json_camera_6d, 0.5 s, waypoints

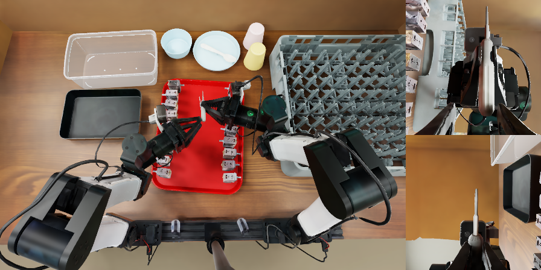R 8 -83 658, -95 -28 12, 1 34 94, 10. L -17 -33 649, 82 -53 21, 1 -35 -94, 34. Camera 787, 0 -31 -95
{"right": {"position": [0.008, -0.083, 0.658], "rotation": [0.302, -0.897, 0.322, 0.013, 0.342, 0.940], "gripper": 0.010}, "left": {"position": [-0.017, -0.033, 0.649], "rotation": [-0.572, -0.770, 0.282, 0.010, -0.350, -0.937], "gripper": 0.034}}

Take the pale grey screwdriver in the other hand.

{"right": {"position": [0.009, -0.084, 0.658], "rotation": [0.305, -0.898, 0.316, 0.014, 0.336, 0.942], "gripper": 0.000}, "left": {"position": [-0.002, -0.056, 0.648], "rotation": [-0.586, -0.764, 0.271, 0.001, -0.335, -0.942], "gripper": 0.024}}
